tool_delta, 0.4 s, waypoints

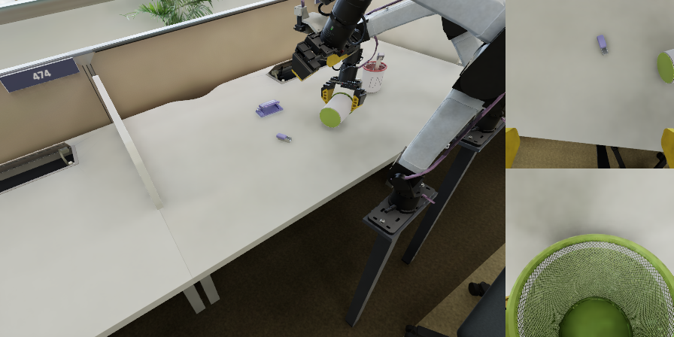R 264 550 883, -18 95 -27, 79 -3 -62, 87. L 125 298 644, -28 89 36, 78 0 62, 94. Camera 612, -6 69 73, 100 9 0

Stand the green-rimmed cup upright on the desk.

R480491434518535466475 L500500500500500500501
